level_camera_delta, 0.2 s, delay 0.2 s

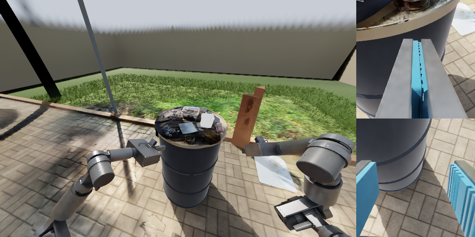R 336 412 376, -3 77 64, 100 -1 6, 44. L -78 456 434, 61 49 62, 71 0 -70, 0. Base. Camera 555, 0 53 85, 100 -1 0

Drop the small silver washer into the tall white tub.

R500500500500500500501 L500500500 B518507499
